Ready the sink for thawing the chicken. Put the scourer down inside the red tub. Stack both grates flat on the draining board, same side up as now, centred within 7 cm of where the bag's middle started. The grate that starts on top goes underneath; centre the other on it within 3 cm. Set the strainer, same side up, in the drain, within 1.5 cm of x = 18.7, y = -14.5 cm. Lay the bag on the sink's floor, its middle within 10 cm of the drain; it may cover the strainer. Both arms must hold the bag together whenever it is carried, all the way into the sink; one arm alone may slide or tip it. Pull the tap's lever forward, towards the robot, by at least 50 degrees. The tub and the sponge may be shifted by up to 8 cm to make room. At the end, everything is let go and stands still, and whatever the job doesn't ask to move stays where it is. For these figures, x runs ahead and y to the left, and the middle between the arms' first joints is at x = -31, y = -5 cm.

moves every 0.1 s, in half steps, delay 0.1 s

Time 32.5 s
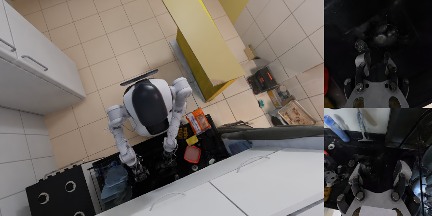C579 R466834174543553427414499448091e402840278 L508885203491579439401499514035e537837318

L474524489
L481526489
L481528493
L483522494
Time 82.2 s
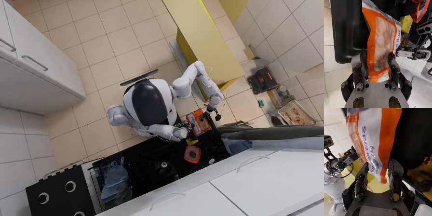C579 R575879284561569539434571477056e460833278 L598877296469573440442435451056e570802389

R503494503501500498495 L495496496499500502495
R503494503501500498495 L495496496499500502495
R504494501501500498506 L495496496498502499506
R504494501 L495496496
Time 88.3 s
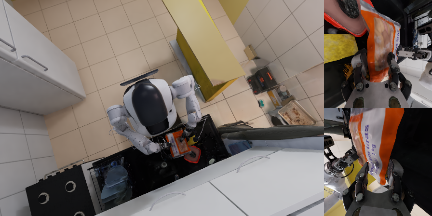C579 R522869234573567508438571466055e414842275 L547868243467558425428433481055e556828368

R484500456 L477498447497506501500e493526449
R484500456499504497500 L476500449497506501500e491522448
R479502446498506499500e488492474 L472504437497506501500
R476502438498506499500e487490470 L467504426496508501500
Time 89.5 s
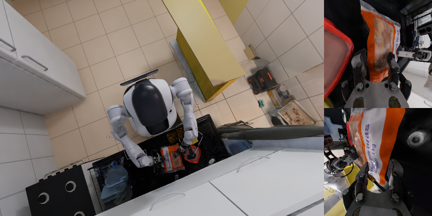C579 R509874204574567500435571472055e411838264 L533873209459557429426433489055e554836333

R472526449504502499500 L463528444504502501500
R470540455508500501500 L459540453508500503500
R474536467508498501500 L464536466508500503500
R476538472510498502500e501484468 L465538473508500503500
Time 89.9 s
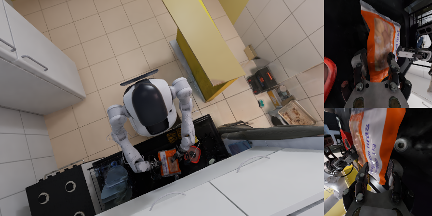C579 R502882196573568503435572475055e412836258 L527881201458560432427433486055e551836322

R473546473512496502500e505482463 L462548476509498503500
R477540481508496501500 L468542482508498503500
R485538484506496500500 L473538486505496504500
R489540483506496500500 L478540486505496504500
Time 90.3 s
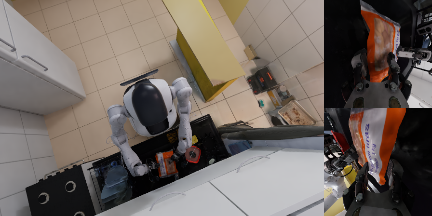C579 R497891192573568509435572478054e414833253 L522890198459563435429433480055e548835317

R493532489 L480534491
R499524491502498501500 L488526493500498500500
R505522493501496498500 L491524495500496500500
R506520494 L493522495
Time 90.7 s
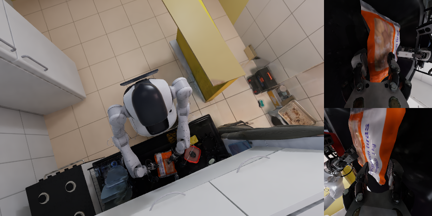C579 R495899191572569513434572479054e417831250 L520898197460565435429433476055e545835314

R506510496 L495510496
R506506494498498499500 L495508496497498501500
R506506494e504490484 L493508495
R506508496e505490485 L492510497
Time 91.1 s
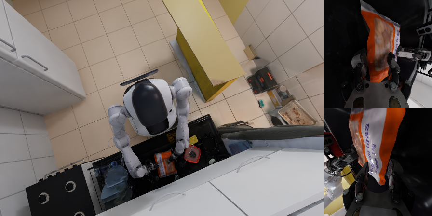C579 R496902191571569514434572478054e419830248 L521901197461565435430433476055e544835313

R503508497498496499500 L492510497
R506508496 L493508495497498501500
R508508495 L495508496
R508502496 L495506496
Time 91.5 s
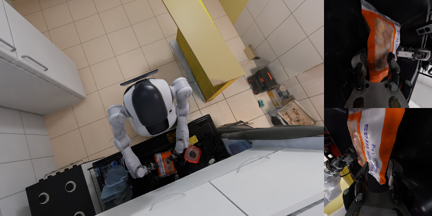C579 R495904190571569514435572477054e420829246 L520903197462564434430433476054e544835313

R506498500 L494506500
R500500500 L500500500500500500500
L500500500
L499494497
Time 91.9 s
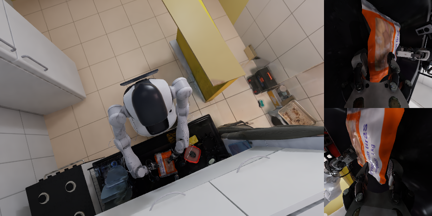C579 R496905191571569515435572477054e421829246 L521903198462565435429434475054e544835313

R499498496 L499490496
R499498496 L499490496
L499492496
L499494496
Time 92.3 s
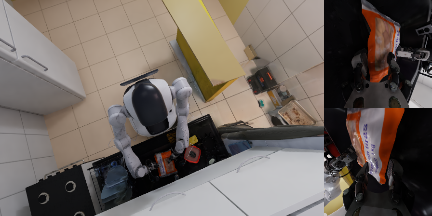C579 R496905191571568515435573477054e420829246 L521903198462566435429434475054e544835314

L499494496
L499494496
R491490497495500513514 L502486505502500490514
R481480495491500524514 L508480513507500479514
R483462500487498531509 L509470516510500472510
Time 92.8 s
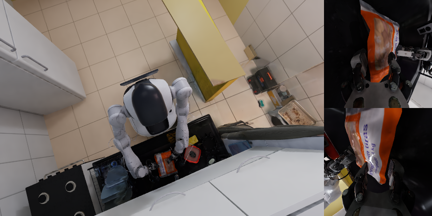C579 R495902189566574512429566475066e418829247 L521900198466569436425439473066e545835314

R485456505485498535500 L510466514513500471500
R494444506481498534500 L505452510512502468500
R494440504478502532500 L512448509512502466500
R495436502472506520500 L520438516507508469500
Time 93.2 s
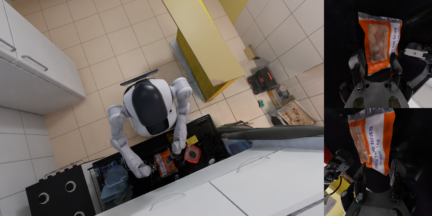C579 R493891189546589500415543470067e411829248 L522890201483580443414460470067e548835315

R494436500466508507500 L531434526502512471500
R487440502463512503500 L540434536499516474500
R488442504463512502500e451500525 L541434538496518477500
R489440502464512500500e460500524 L545434540496518477500
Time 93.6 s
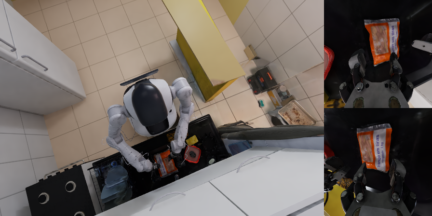C579 R492876187542586472411533467067e404829251 L527875207490582444405476481067e557833316

R487442502465512502500 L545434542497518478500
R490442503465512502500 L543434539496518477500
R490442503465512502500 L546434538496516477500
R493440502465510502500e497518533 L543434539497518478500
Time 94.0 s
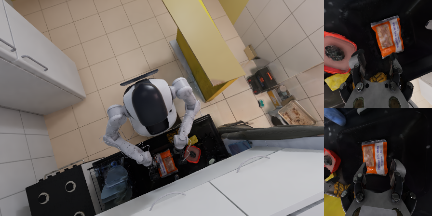C579 R490862185538576446408524469067e399830255 L534861215494582443401490496067e568829320

R492436499463510502500e503522537 L546432538496518477500
R498438495471506498500 L532460522497508486500
R499438485475502499500 L519488505e534476500
R496438475477500500500e513510511 L515502499e532476494
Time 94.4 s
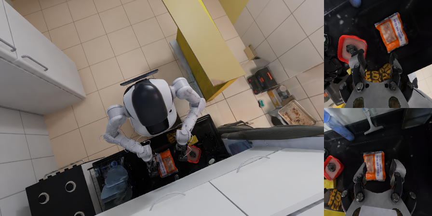C579 R490848183535561429407516468067e399832259 L538852220496581442400498505067e576825322

R498438470480496501500e519514513 L515504499
R500446470487494500500 L511506500
R500442464485494499500 L511506500
R499458472489496500500 L509504499e523480496
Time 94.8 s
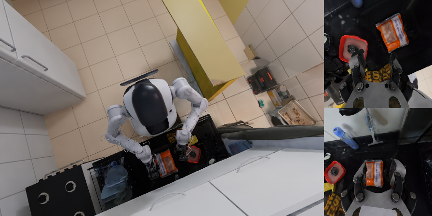C579 R491835176539551423409512461067e401833258 L539852220497581442400500505067e579822321

R499462468493494502500e513500492 L506502500e528474493
R502454460493488502500e516496485 L506502500
R500444453491488501500
R495464466493494502500
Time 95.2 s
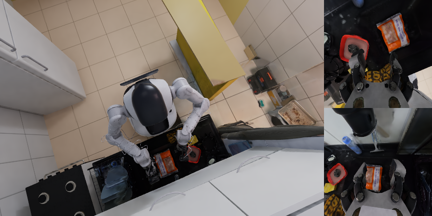C579 R492825170546546424412509453067e403831254 L540852220498581442400500504067e582820320

R496466464495494502500 Le522478493
R502460458495488502500 Le526474492
R498444446493488502500 L505498498
R495464462495492502500
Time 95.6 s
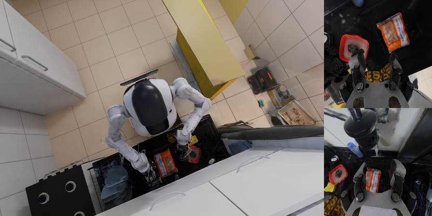C579 R494816162552543427417506445067e405827248 L540852220498581442400500504067e584818320

R497464463495492502500
R500458458497488503500
R497446450495490502500 Le519478494
R497462463495494502500 Le522476493
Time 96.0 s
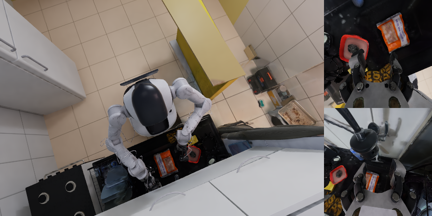C579 R495806155558541430422503437067e406823242 L539852220497581442400499504067e585817319

R496474469497494503500 L504498499
R498478471497494501500
R496476471497496501500
R497482478497496501500
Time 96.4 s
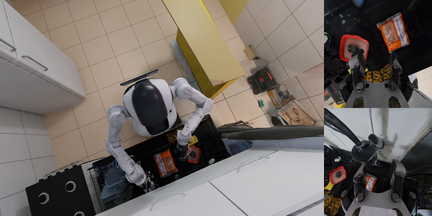C579 R495800150562539432426501433067e408819238 L540852220498581442400500504067e587814319

R496486482499496502500
R497492484 Le513484494
R495494483499500502500 Le513482494
R498496489499498502500
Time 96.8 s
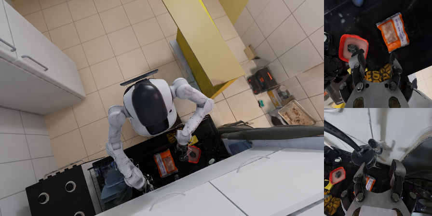C579 R495796147563539433428499431067e409816235 L540852220498581442400500504067e588813318

R498496489
R498496489500498500500
R499500491
R496502492
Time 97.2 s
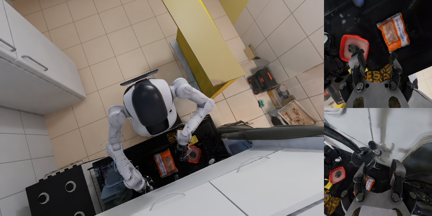C579 R496795146565539434429499429067e409815234 L540852220498581442400500504067e588813318

R498502495
R497502497
R497502497
R497502497
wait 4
R511504487500500500461
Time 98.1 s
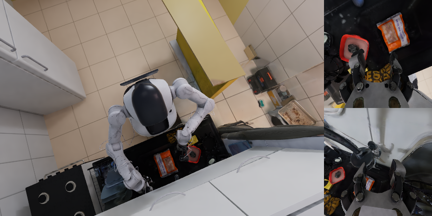C579 R495795145565539434429499430067e410815233 L540852220498581442400500504067e588812318

R524506475500500500461
R532510471500498500473
R531512473500498500492
R519510483
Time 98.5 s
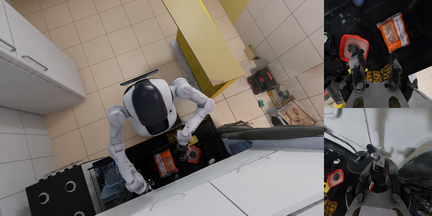C579 R500796139565538434429499430030e414813232 L540852220498581442400500504067e588812318

R519510490
R518510485
R519510488
R513506494
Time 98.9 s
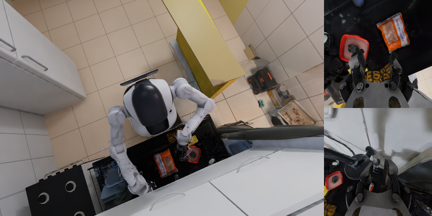C579 R503798136565538434429499430030e417812231 L540852220498581442400500504067e588812318

R512506496
R511508493
R513510492
R513508492
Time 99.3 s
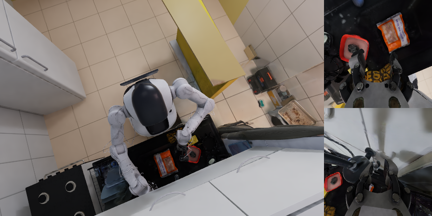C579 R504799135565538434429499430030e419811230 L540852220498581442400500504067e588812318

R513508494
R510506497
R506504500
R504502501
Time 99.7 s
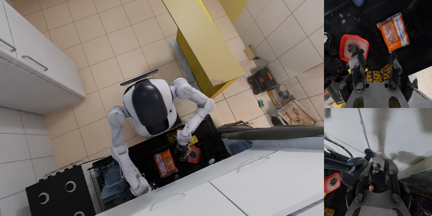C579 R506800133565538434429499430030e420811230 L540852220498581442400500504067e588812318

R503502503
R503502503
R503502503
R502504501
R502502501
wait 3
R500500500500500500495
R500500500500500500495
R500500500500500500490
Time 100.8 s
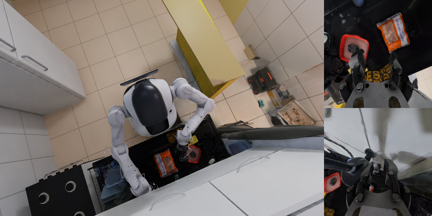C579 R506800134565538434429499430026e420811230 L540852220498581442400500504067e588812318

R500500500500500500490
R500500500500500500490
R500500500500500500491
R500500500500500500493
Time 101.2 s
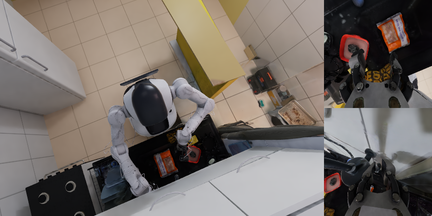C579 R506800134565538434429499430013e420811230 L540852220498581442400500504067e588812318

R500500500500500500494
R500500500500500500495
R500500500500500500495
R500500506488500491505
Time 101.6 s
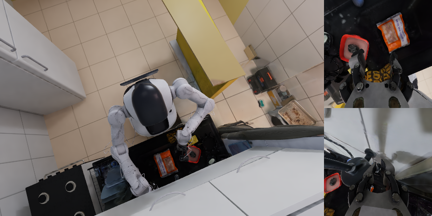C579 R506800133565538434429499430012e419813231 L540852220498581442400500504067e588812318

R498498512475500482500
R495500515470500478500
R494502517470498478500
R494504517471498479500
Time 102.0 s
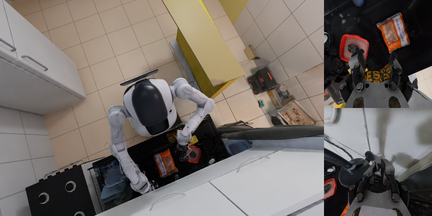C579 R505799135568514428428494431012e415819237 L540852220498581442400500504067e588812318

R494506517471498479500
R494506517471498479500
R495508515471500479500
R497510514470500478500
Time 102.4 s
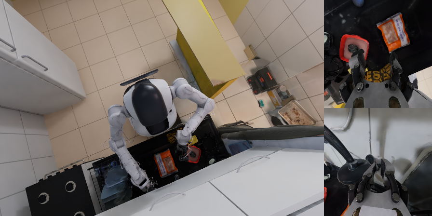C579 R503799137568488428427491432012e413826244 L540852220498581442400500504067e588812318

R497510514470498478500
R497512514471498479500
R498512512471498479500
R498514510471498479500
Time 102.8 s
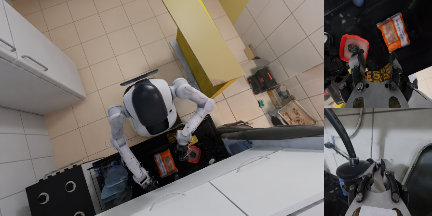C579 R502799139564461434425487435011e415829247 L540852220498581442400500504067e588812318

R498514510471500479500
R499516508471500479500
R502516507471498479500
R505510504484498490500
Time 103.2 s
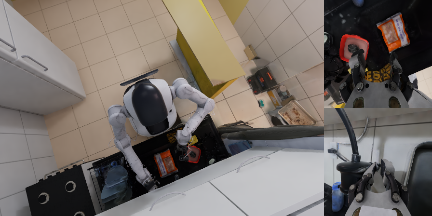C579 R500801141556437446423485438011e422828245 L540852220498581442400500504067e588812318

R506506500
R506504500
R506504500
R506504500
R506504500
R506504500
R506504500
R506504500
R506504500
R506504500
R506504500
R506504500
R499512508501500503515
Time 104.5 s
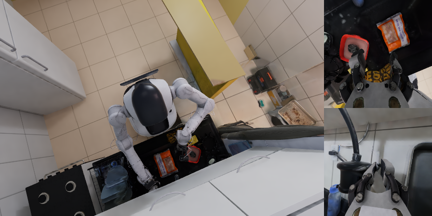C579 R500801142555435447423485438011e425827244 L540852220498581442400500504067e588812318

R493520514501500503515
R476530530502500501511
R464526534
R465524532
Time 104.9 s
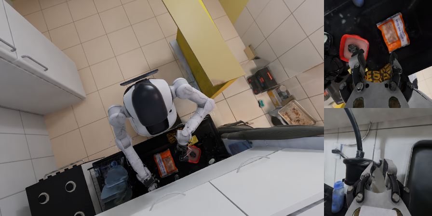C579 R497805147556436447423486437025e421830247 L540852220498581442400500504067e588812318

R479514516
R483510513
R480508514
R479512516
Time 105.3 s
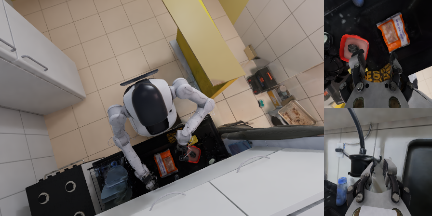C579 R494808150556437446423486437025e417832251 L540852220498581442400500504067e588812318

R483508513
R486506510
R487504508
R486504510
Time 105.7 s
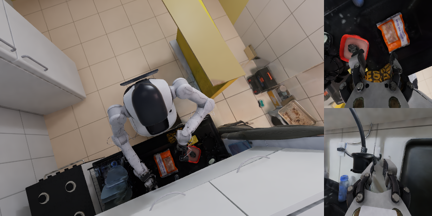C579 R491810153556437446423486437025e414833254 L540852220498581442400500504067e588812318

R486504510
R487504506
R492502504
R494498500
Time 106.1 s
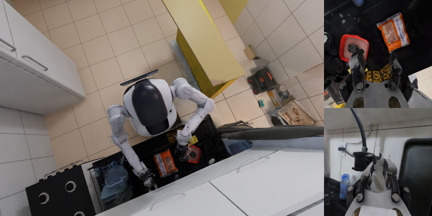C579 R490811154556437446423486437025e413834255 L540852220498581442400500504067e588812318

R496498499
R496498499
R496498499
R496498499
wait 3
